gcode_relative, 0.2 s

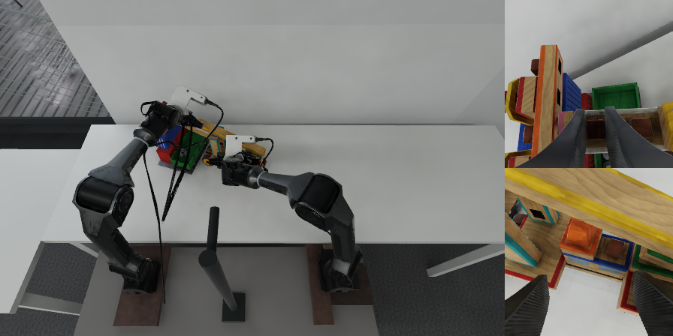R 363 20 124, 71 3 -70, 2 -100 -2, 64. L 471 194 222, 69 0 -72, -30 -91 -29, 13. Camera -175 -37 889, 54 0 -84, 0 -100 0

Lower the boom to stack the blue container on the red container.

T1 G91 G1 X1.6 Y6.7 Z2.6 A-0.2 B-1.6 C2.1 S57.6
T2 G91 G1 X0.3 Y-0.6 Z0.9 A0.4 B0.2 C0.1 S0.0
